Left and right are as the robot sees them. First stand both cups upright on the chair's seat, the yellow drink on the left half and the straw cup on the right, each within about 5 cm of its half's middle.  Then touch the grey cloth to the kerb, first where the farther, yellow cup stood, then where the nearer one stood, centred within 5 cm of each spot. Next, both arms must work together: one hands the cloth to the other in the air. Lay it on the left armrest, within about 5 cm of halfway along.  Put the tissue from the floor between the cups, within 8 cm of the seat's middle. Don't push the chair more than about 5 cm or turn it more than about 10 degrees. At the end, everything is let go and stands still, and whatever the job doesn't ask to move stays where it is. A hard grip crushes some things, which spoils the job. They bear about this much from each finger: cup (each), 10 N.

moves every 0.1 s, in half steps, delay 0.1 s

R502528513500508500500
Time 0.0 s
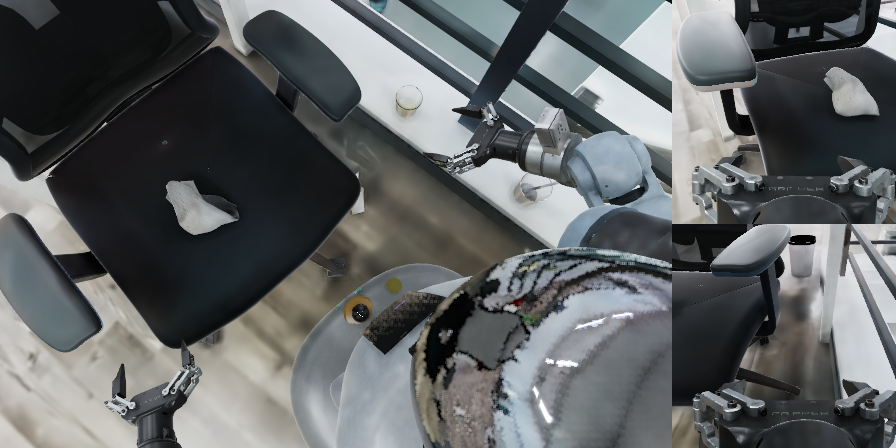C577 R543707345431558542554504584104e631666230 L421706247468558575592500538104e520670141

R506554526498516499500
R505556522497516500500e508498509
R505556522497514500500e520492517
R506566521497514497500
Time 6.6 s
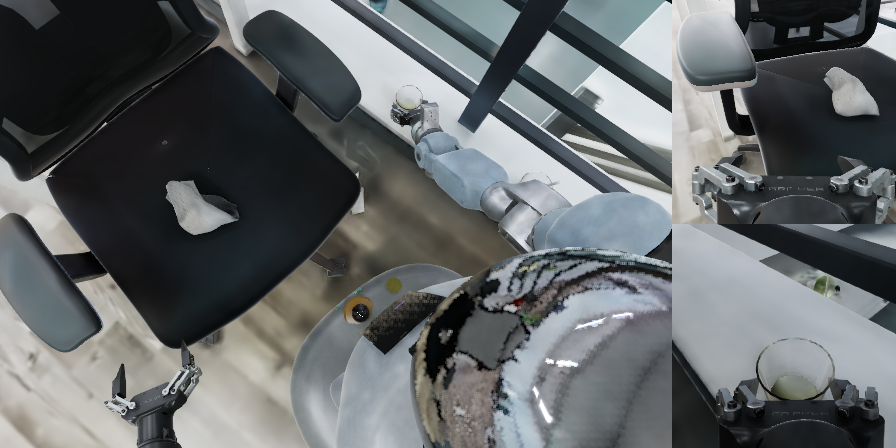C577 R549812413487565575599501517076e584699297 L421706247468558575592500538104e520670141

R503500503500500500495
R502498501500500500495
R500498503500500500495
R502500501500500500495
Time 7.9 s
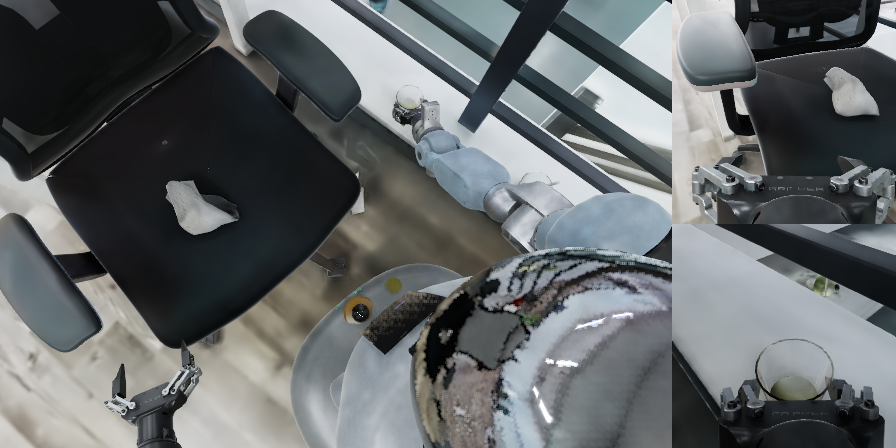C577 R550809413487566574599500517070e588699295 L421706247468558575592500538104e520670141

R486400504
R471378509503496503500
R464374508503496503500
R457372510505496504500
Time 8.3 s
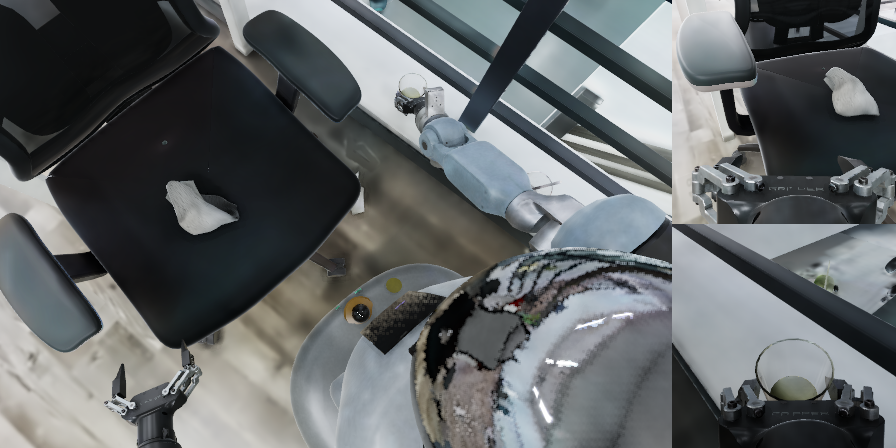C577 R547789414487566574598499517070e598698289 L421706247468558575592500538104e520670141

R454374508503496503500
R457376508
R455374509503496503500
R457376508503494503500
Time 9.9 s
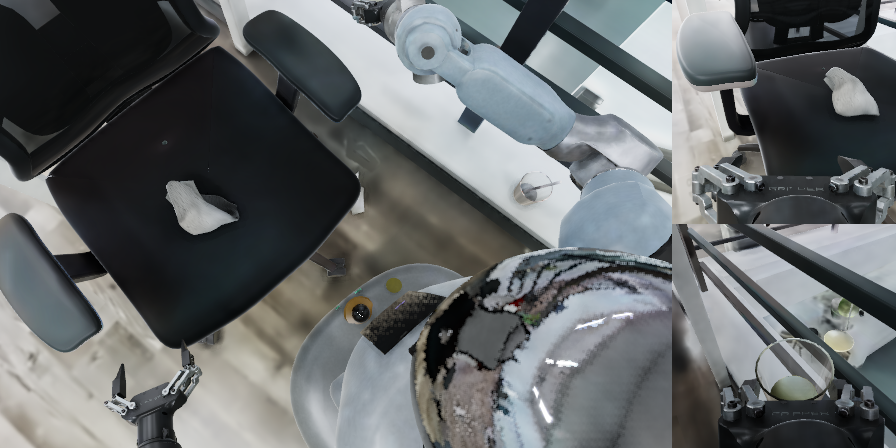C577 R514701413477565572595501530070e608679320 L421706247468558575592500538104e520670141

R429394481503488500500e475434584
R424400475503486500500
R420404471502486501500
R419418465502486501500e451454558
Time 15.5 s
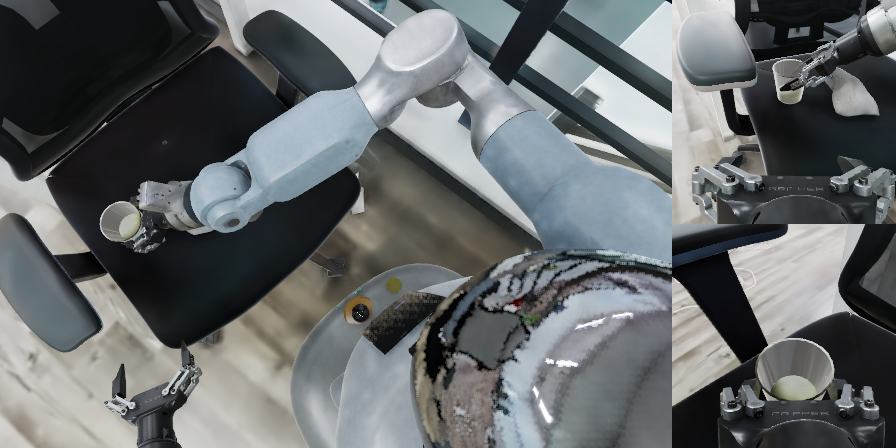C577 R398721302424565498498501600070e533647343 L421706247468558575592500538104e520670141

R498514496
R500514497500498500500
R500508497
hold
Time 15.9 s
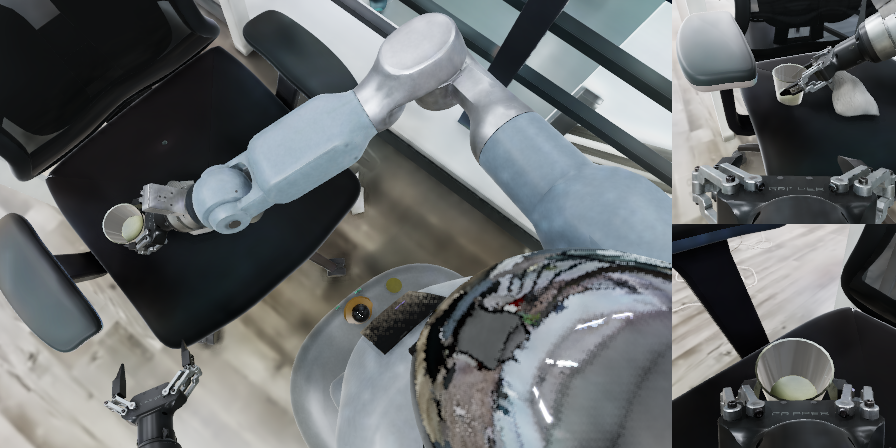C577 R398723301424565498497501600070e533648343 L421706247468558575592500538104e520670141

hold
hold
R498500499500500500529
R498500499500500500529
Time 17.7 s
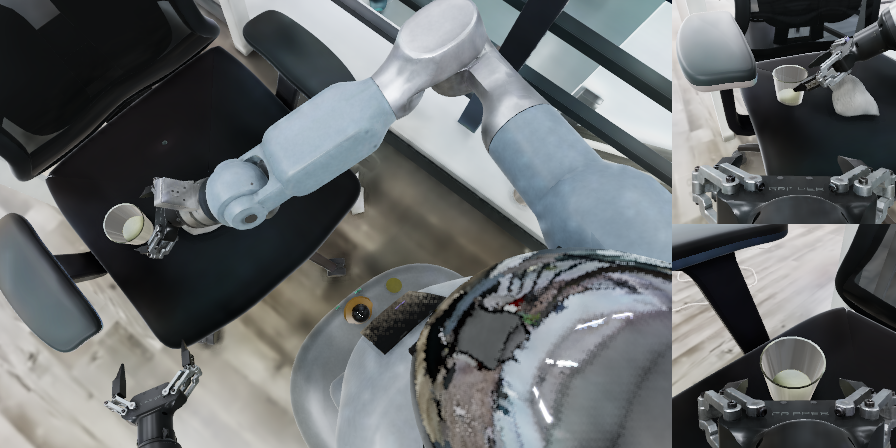C577 R408713303424565499499500600098e540644348 L421706247468558575592500538104e520670141

R568448495497508492500
R564462499498514487500
R566470506497518485500
R566472503497518485500
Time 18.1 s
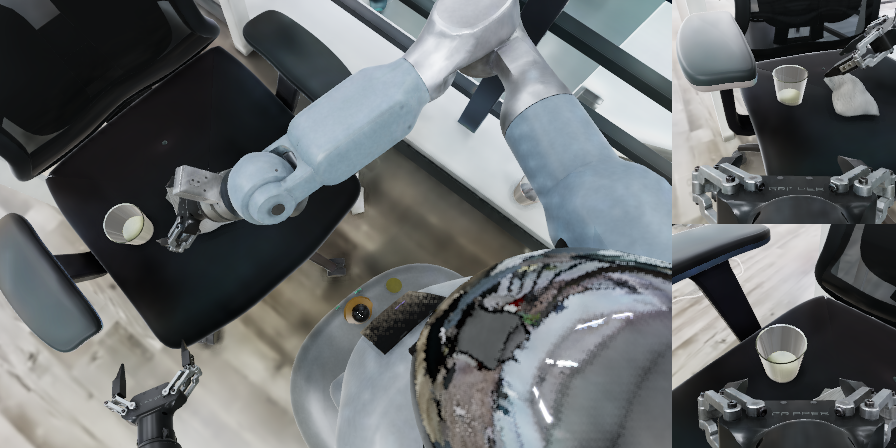C577 R421707304430571504508502600098e548640352 L421706247468558575592500538104e520670141

R567474508497520485500e508466512
R566474506497520485500e502458510
R566474512499520483500
R567476510497522482500
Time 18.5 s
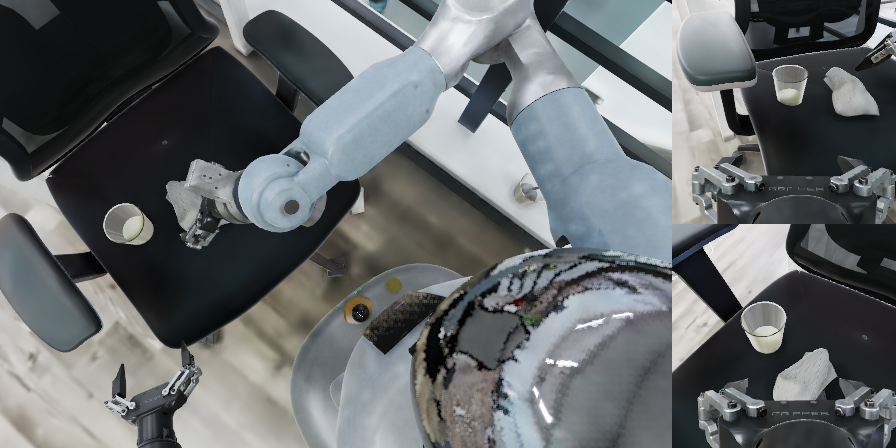C577 R435702306441580512523502597098e549635354 L421706247468558575592500538104e520670141

R565474511497522485500
R565474511497520485500
R566476512497520485500e498436509
R563474512497522485500e496422507
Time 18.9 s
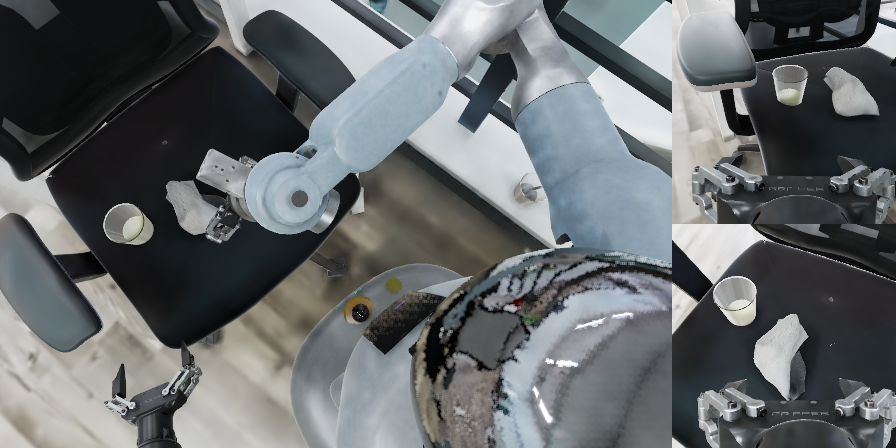C577 R450698308455587519539500592098e550629355 L421706247468558575592500538104e520670141

R565476519500522482500
R568480519499522483500
R567482518499524486500e509446502
R568488519499526486500e511440502
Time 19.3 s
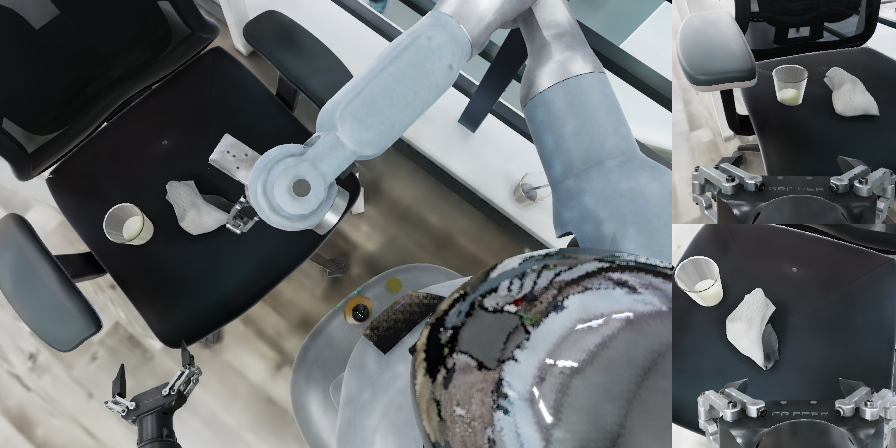C577 R464695311470592523553496585098e551618356 L421706247468558575592500538104e520670141

R566492525502526486500
R567500526500526487500
R569504527501526490500e523444498
R568512532502528491500e524452500
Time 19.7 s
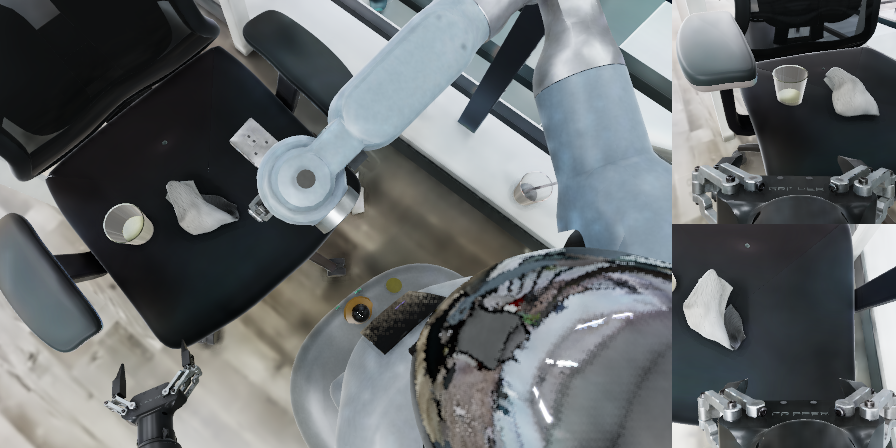C577 R477694316483595527568491573098e553608356 L421706247468558575592500538104e520670141

R564518533504528493500
R562526532502528494500
R562532532502530494500
R558538534504528498500e524494502
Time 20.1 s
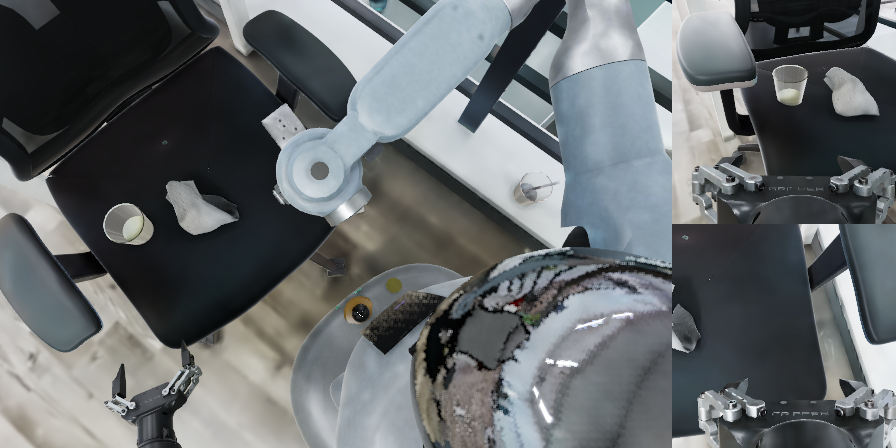C577 R492698323495595531582486555098e559604357 L421706247468558575592500538104e520670141

R553540537506526500500
R548544536506526500500
R544550535506526502500
R541556535507526504500
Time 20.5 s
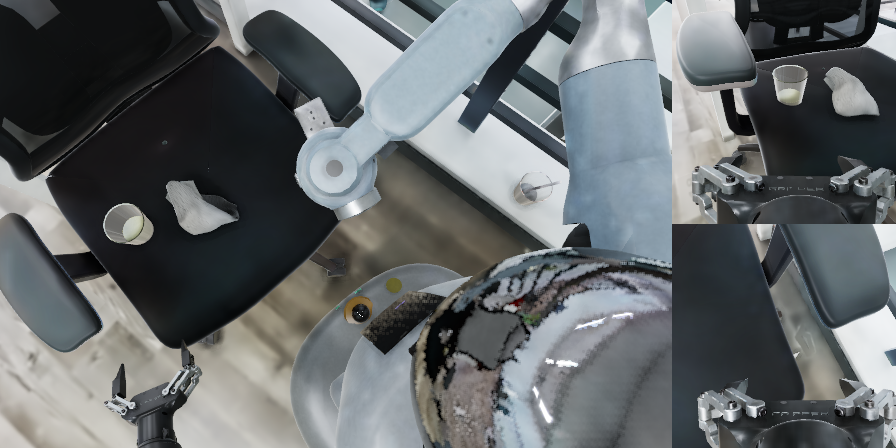C577 R500706329500594535590485540098e563605357 L421706247468558575592500538104e520670141

R539558534507526504500e511514502
R537558534506524505500e509514502
R533556539507524504500
R537558537507524504500
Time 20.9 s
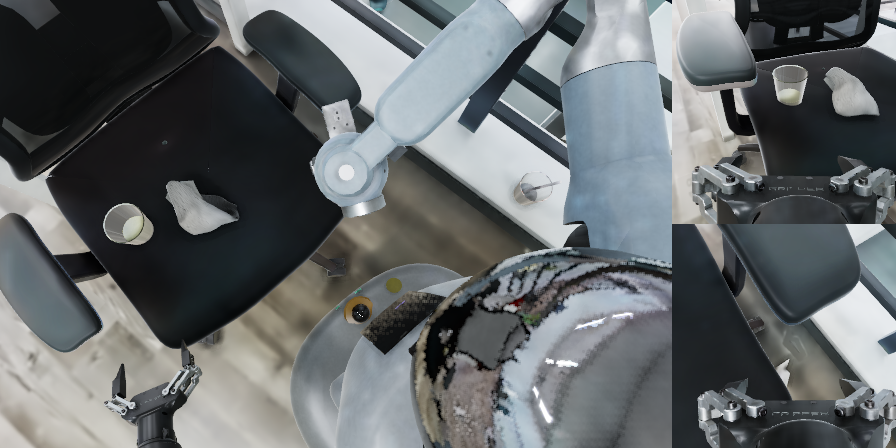C577 R507718337503591540597488520098e566609358 L421706247468558575592500538104e520670141

R537560534509524505500
R541560532507524504500
R541558529506522505500
R543558529506522505500
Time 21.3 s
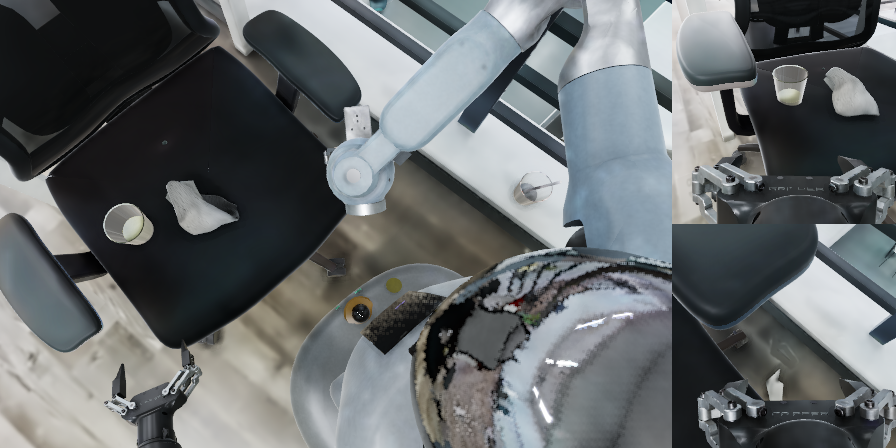C577 R514729344506589545600492503098e569616358 L421706247468558575592500538104e520670141

R546558526506522502500
R547556525506520502500
R551554523506520502500
R557556517504520501500
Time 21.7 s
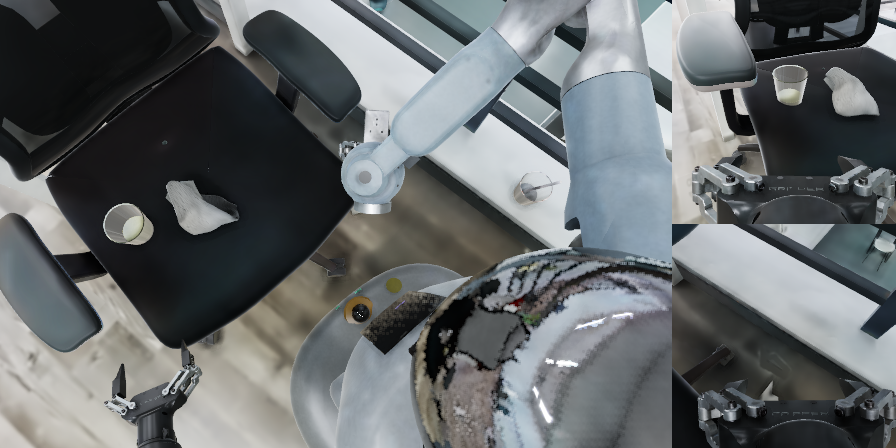C577 R522738349510587548599494491098e575625358 L421706247468558575592500538104e520670141

R553554511505520504500
R557552510505518504500
R561552505503518503500
R560548504504516501500
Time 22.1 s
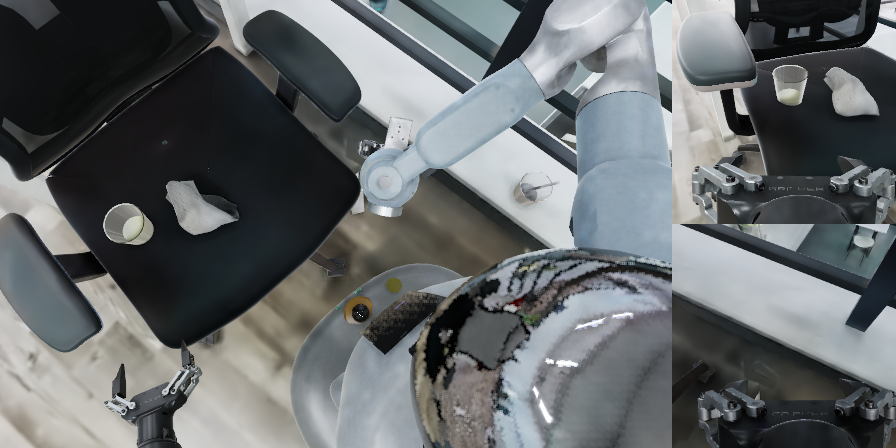C577 R534750352514586550597498477098e592643352 L421706247468558575592500538104e520670141

R564546502504516501500
R567546499503514500500
R568542498503512500500
R566540496503510500500
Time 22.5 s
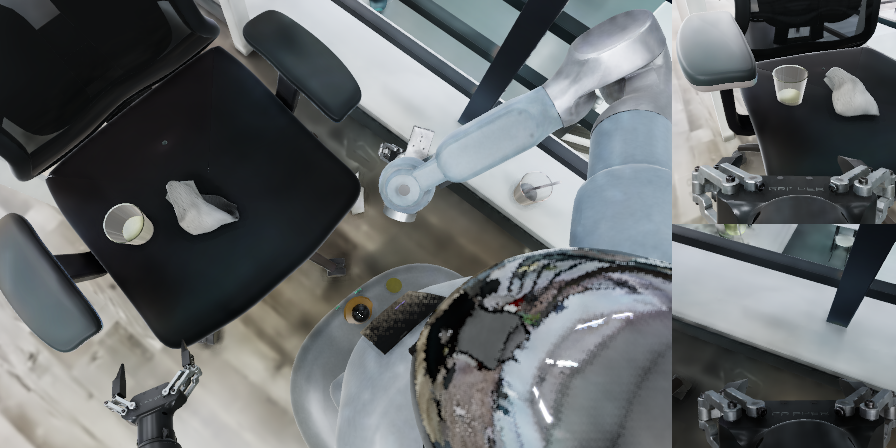C577 R544757353517584551595499469098e603651345 L421706247468558575592500538104e520670141

R569538493502510501500
R569536490503508500500
R573532489503508500500
R570532486503508500500
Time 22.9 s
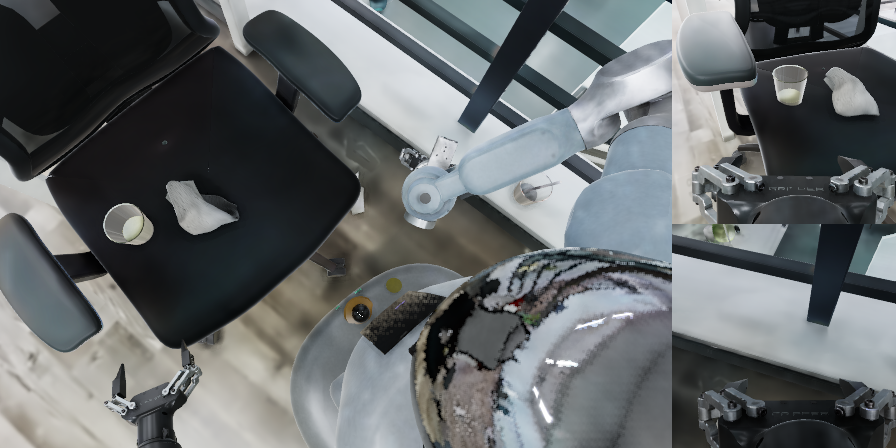C577 R557764352519583552593500464098e615656336 L421706247468558575592500538104e520670141

R573528486503506500500
R571528482
R574524482501502498500
R571522482
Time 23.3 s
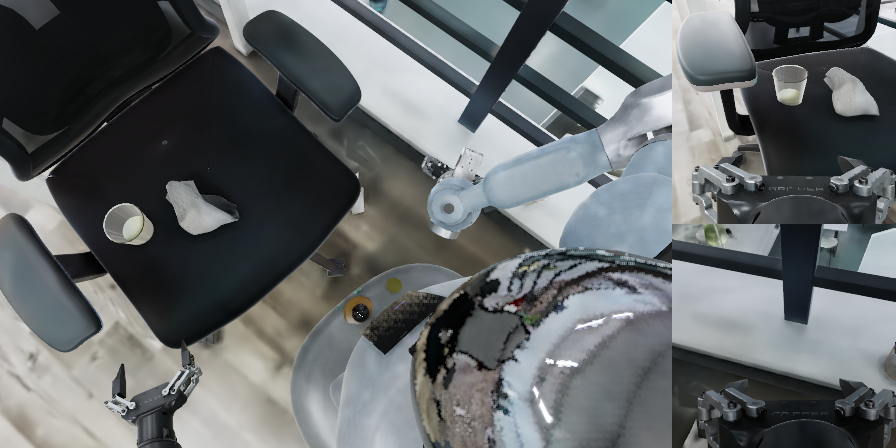C577 R572770349520582553592502462098e627656326 L421706247468558575592500538104e520670141

R574524479503502497500
R572522480e544498448
R572524477
R574524479500502497500
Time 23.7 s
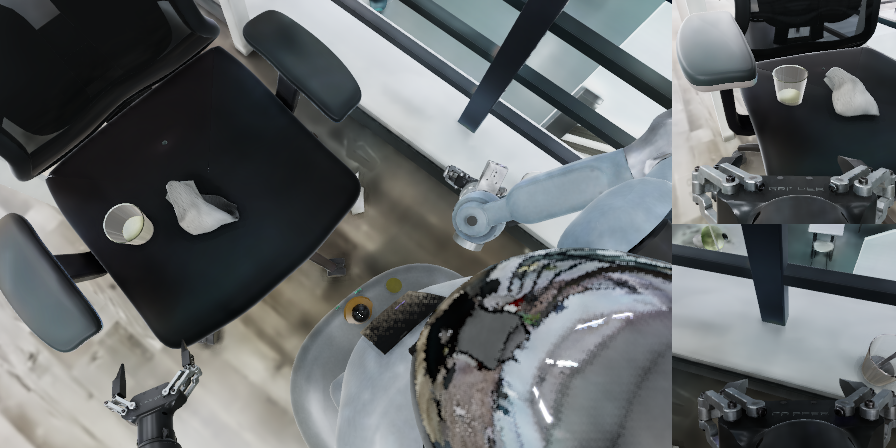C577 R583774345521582554592501461098e634655318 L421706247468558575592500538104e520670141

R577522481e537492450
R574522479503502497500e538492446
R575522477
R575522477501502498500
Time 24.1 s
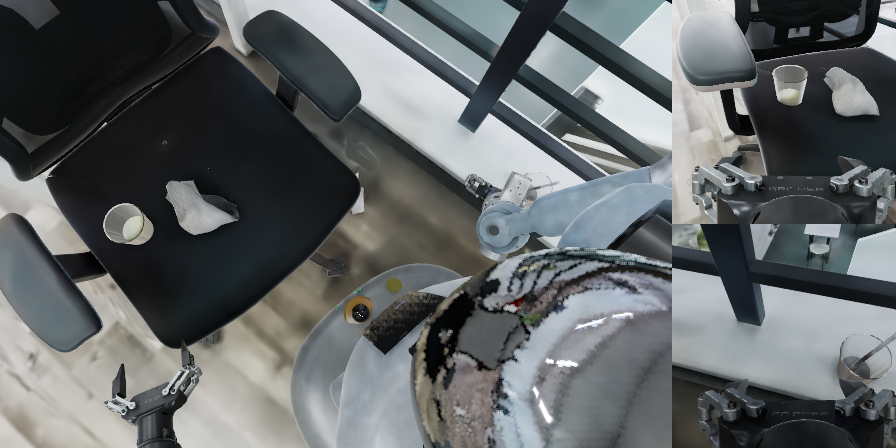C577 R598779340522581554592501461098e642653308 L421706247468558575592500538104e520670141

R575522483e529490451
R575524477503504497500e527494447
R569520478
R546512487
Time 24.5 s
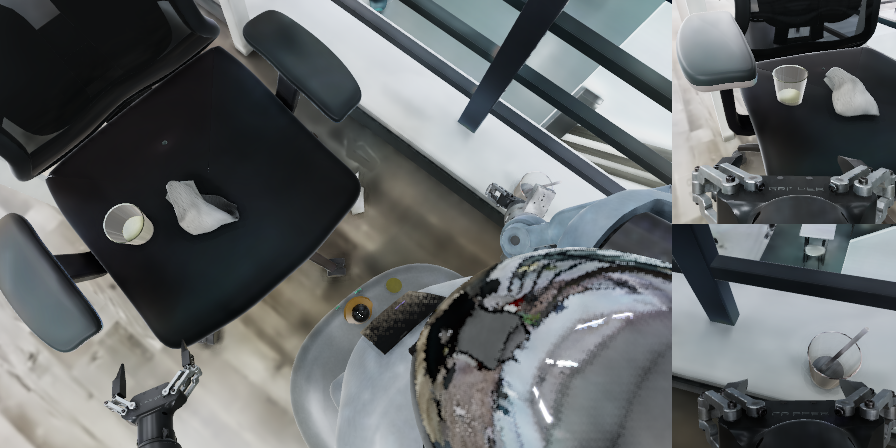C577 R610783337523580555591501460098e646651301 L421706247468558575592500538104e520670141

R538510493e517498459
R534510495e519500447
R540510487
R532506493
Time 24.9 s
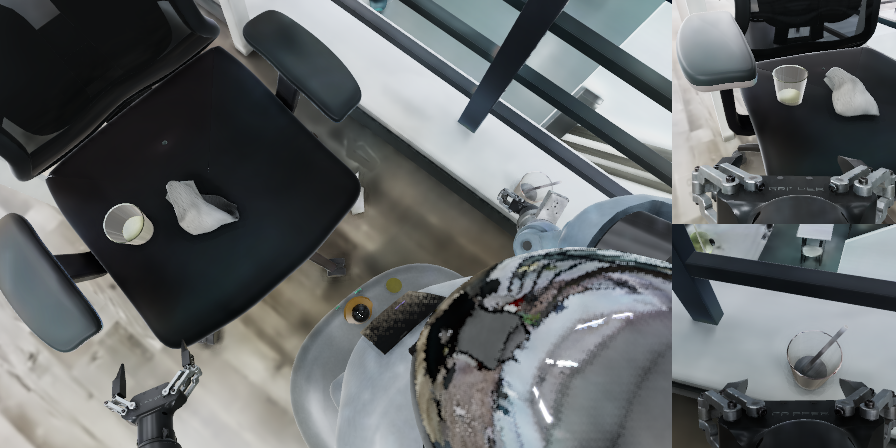C577 R617785335524580555591501459098e649651294 L421706247468558575592500538104e520670141

R524506494e510504458
R520506496501502498500e509508447
R519506493
R517504499
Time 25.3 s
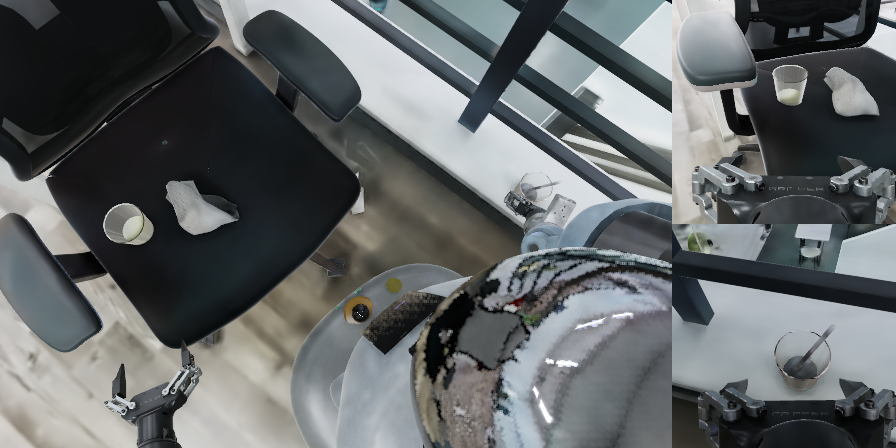C577 R621787334525580555591501459098e651651287 L421706247468558575592500538104e520670141

R515502497e505504457
R515504495e506506444
R516504493
R510500501
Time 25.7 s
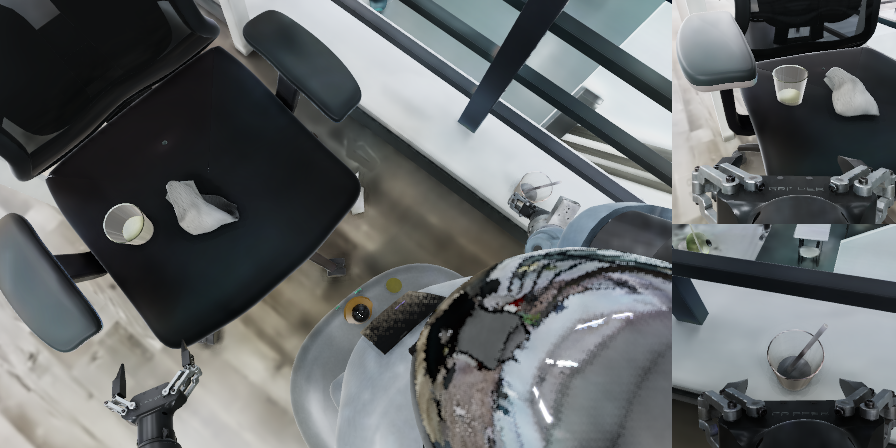C577 R624787333525580555591501458099e652651280 L421706247468558575592500538104e520670141

Re500504484
Re500504484
hold
hold
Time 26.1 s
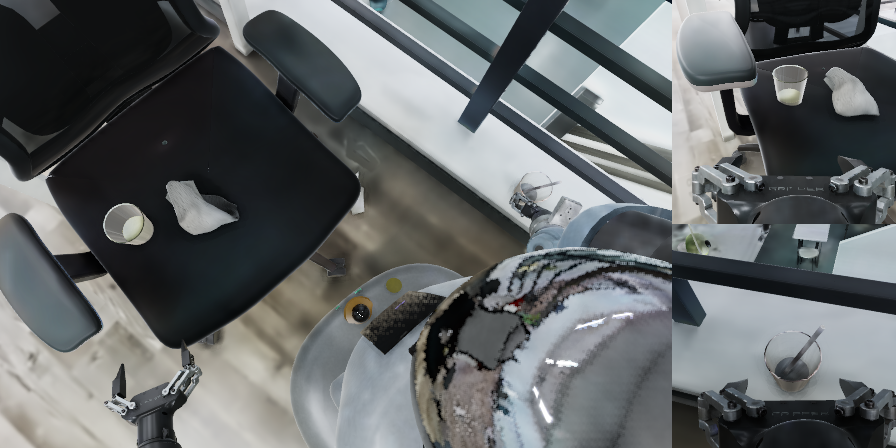C577 R625787333525580555591500458099e651652278 L421706247468558575592500538104e520670141

hold
R507526511512500495500
R515552523522500490500
R520562517519502490500e453586423
R524554531512500492500e454570431
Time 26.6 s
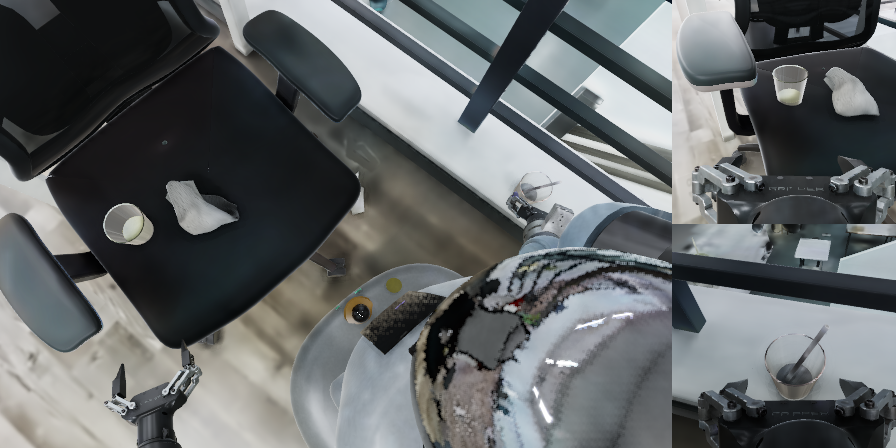C577 R625795337527571565592501460099e647662272 L421706247468558575592500538104e520670141

R529550530507502495500
R528538538507502495500
R520534525505502497500e464540474
R511520512e472528465
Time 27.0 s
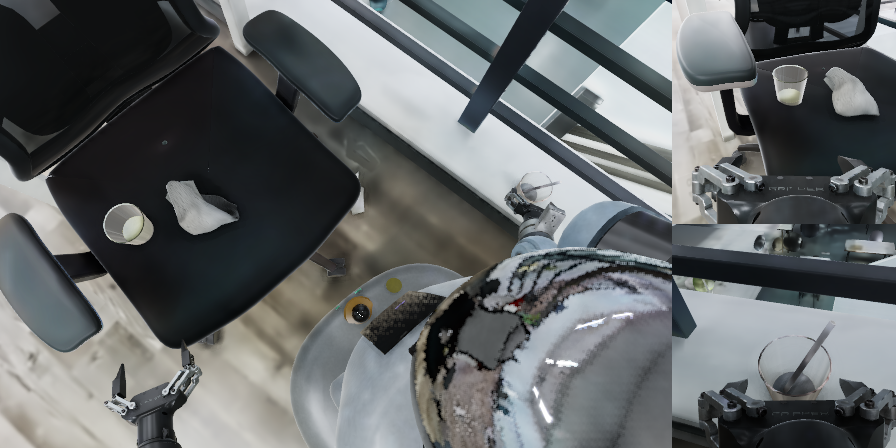C577 R629802343529568567591501460099e640671266 L421706247468558575592500538104e520670141

R513516506500502497495
R513514516501500498495
R510516516500500500495
R511514509e482516482
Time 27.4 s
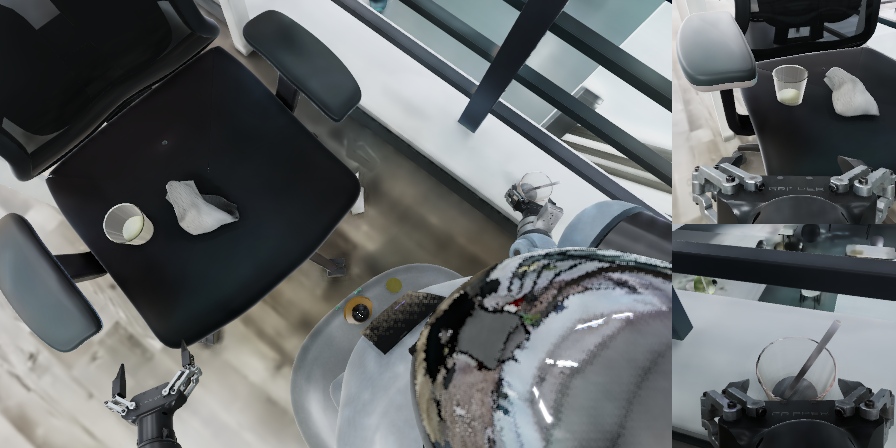C577 R631806346530567568591501459094e636676262 L421706247468558575592500538104e520670141

R508510507e483516477
R507510504
R508508507
R505510510
